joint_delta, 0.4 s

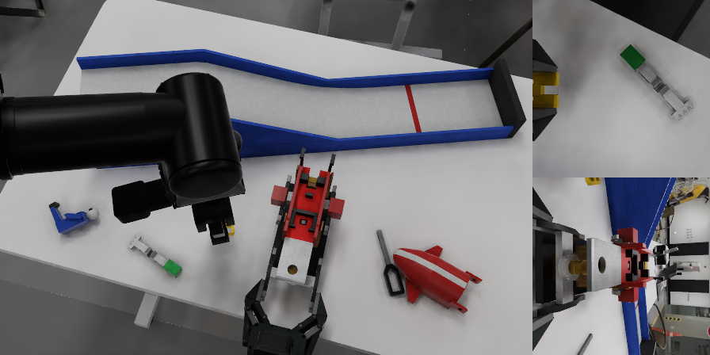R joints 158 -165 -89 -78 -36 -23 -70, 361 42 36, 96 9 -27, 10 -100 0, 80. L joints -76 36 -95 -90 -109 -74 5, 418 182 59, 0 -2 -100, 85 53 -1, 34. Camera 151 7 853, 42 15 -90, 33 -94 0

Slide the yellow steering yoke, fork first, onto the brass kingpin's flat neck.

R500500500500500500500459 L515612637381858563166466
